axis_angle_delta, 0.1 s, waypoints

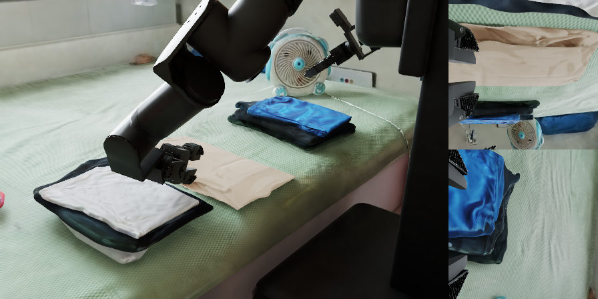R 377 -340 175, 79 21 -58, 26 -96 0, 82. L 333 239 58, 33 -86 -39, -2 -42 91, 23. Camera -411 969 527, 61 -69 -38, -75 -66 -1

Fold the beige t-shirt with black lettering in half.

left position: -0.2 0.3 0.4; rotation: 0.92 -0.38 0.07 0.5; gripper: 2.8
